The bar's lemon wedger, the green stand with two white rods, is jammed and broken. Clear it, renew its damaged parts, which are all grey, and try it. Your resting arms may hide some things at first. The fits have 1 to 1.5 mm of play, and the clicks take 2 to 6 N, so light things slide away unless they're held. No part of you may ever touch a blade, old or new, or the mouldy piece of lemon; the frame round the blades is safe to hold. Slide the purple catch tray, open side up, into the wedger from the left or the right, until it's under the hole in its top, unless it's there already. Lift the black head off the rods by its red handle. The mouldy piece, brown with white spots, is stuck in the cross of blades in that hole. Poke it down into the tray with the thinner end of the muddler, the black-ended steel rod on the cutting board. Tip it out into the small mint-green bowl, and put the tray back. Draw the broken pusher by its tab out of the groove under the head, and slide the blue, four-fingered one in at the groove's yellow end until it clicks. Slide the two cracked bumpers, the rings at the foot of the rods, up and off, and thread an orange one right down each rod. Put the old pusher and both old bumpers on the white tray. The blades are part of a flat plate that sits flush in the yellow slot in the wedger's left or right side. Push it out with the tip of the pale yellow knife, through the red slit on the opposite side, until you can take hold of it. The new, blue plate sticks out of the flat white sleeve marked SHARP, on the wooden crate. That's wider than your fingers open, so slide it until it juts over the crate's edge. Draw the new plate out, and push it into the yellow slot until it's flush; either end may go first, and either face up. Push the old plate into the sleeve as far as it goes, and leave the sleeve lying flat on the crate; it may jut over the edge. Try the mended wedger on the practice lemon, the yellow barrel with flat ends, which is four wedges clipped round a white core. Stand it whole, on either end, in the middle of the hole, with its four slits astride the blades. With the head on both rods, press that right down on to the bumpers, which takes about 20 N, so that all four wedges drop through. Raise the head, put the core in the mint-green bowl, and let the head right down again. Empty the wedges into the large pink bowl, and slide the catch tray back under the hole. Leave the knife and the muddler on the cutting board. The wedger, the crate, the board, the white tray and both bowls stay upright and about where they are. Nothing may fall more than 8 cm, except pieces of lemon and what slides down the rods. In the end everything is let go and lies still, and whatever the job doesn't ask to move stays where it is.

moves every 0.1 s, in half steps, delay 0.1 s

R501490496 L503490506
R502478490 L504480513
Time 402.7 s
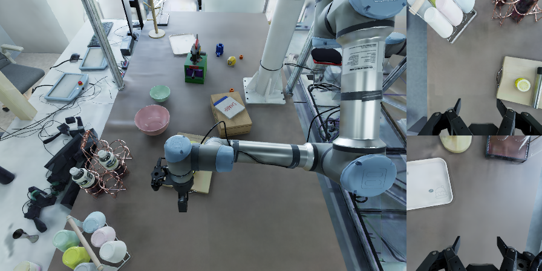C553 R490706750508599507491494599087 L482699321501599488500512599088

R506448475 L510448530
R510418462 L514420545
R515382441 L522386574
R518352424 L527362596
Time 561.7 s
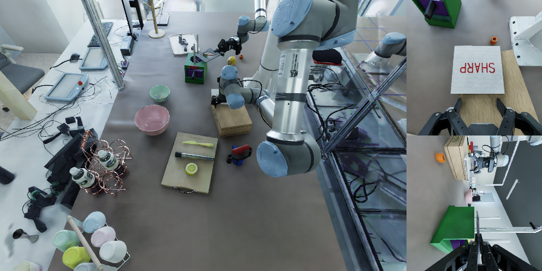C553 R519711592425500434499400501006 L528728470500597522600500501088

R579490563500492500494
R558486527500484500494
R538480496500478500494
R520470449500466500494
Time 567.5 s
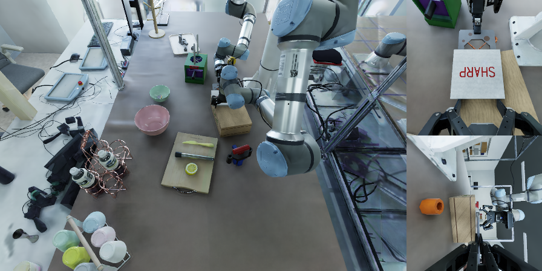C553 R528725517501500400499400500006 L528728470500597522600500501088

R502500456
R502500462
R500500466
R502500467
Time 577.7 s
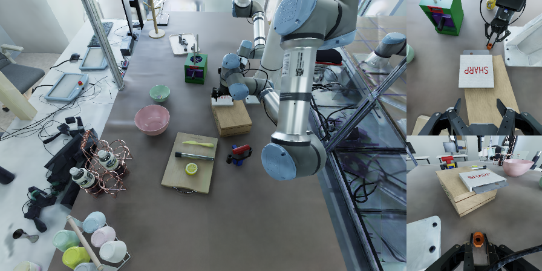C553 R547746528471571436409500541027 L528711466500597522600500501088

R500500500500500500473
R500486500
R500474500
R494442503500502500490
R487416507500504500490
R462396521500514500490
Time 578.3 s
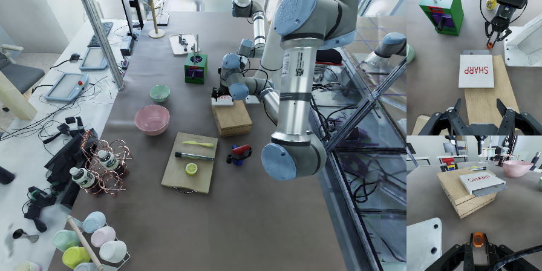C553 R547742527471571435409500541027 L528711466500597522600500501088

R437382533500522500490
R405368549500532500490
R382356560500538500490
R368348568500544500490
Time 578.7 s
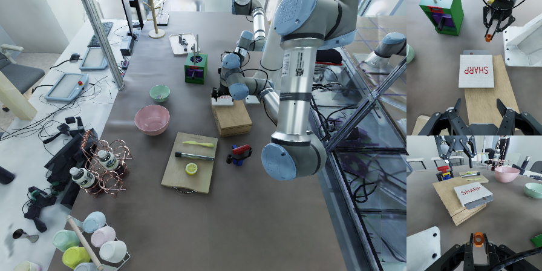C553 R540729531466571438412500548027 L528711466500597522600500501088

R358342572500546500490
R355338575500548500490
R354338577500548500490
R352336578500548500490
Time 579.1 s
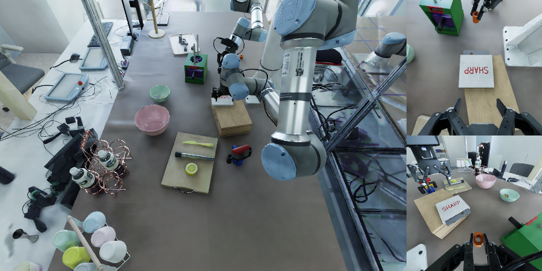C553 R523710539456571445422500563027 L528711466500597522600500501088

R352336578500550500490
R354336577500550500490
R354338577500548500490
R364348572500546500490
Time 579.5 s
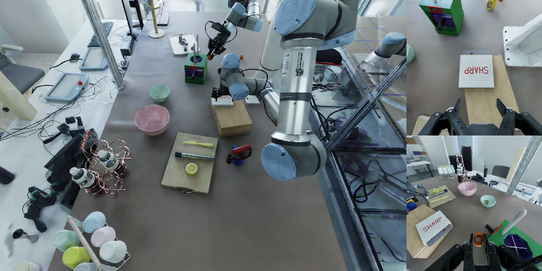C553 R505691548445571456437500577027 L528711466500597522600500501088

R372358567499542501490
R393380557499536501490
R412400547499530501490
R435440536499522499490
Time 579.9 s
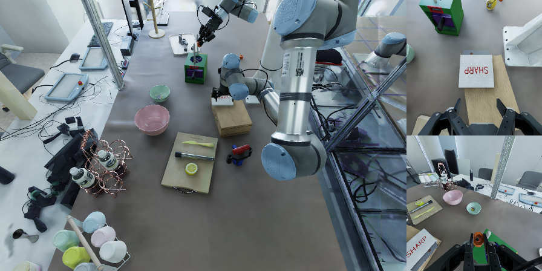C553 R490674555438571466451499587027 L528711466500597522600500501088

R452472525499516499490
R470504515499510499490
R482528510500506500490
R490538504
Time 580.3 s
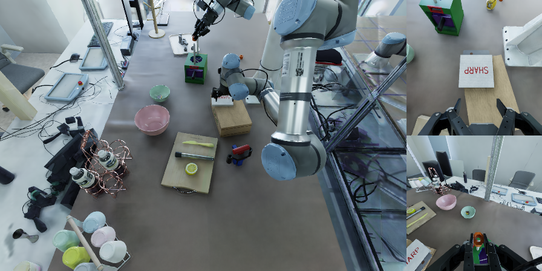C553 R483669559436571470458500591027 L528711466500597522600500501088

R494540503
R499540501
R500538500
R501538501
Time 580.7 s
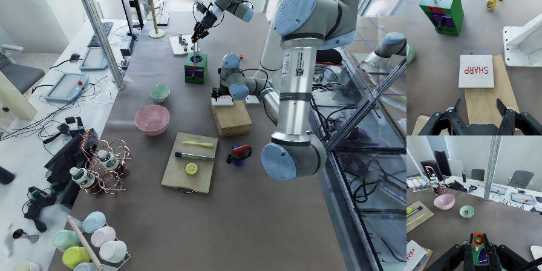C553 R482673559435571471459500591027 L528711466500597522600500501088

R501538501
R501558501
R503576500
R501608501
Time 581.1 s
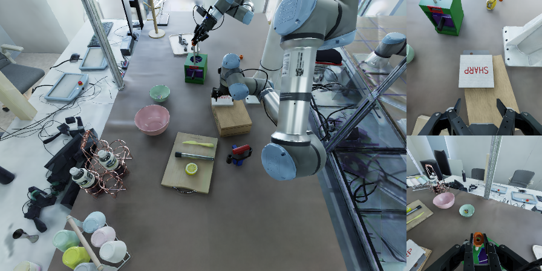C553 R482677559435571471459500591027 L528711466500597522600500501088

R500630500
R501644501
R501650501
R501632501
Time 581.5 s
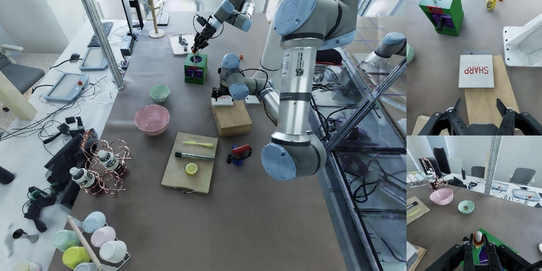C553 R482691559435571471459500591027 L528711466500597522600500501088

R501614501
R501588501
R501568501
R504546501
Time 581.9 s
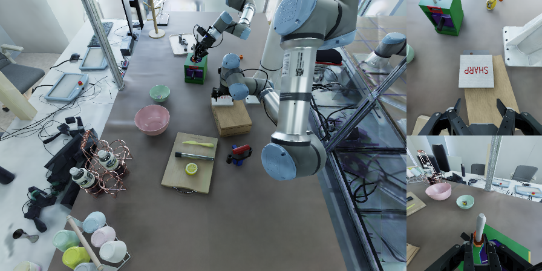C553 R482705559435571471459500591027 L528711466500597522600500501088

R503528500
R503518500
R503510500
R501506501
